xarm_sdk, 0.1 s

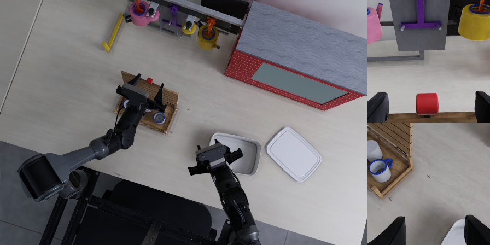R 255 -86 198, 54 45 -71, 64 -77 0, 50. L 387 157 178, 93 -5 -37, -5 -100 -1, 76. Camera 180 -35 1232, 12 4 -99, 34 -94 0
right.set_servo_cartesian([255.0, -85.9, 197.6, -179.8, -45.0, 39.5])
right.set_gripper_position(430)
left.set_servo_cartesian([386.9, 157.5, 177.8, -179.2, -68.3, -3.7])
left.set_gripper_position(646)

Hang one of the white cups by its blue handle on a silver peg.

right.set_servo_cartesian([254.9, -85.8, 197.6, -179.9, -45.0, 39.6])
right.set_gripper_position(433)
left.set_servo_cartesian([364.0, 156.2, 189.1, -178.6, -68.9, -4.7])
left.set_gripper_position(645)
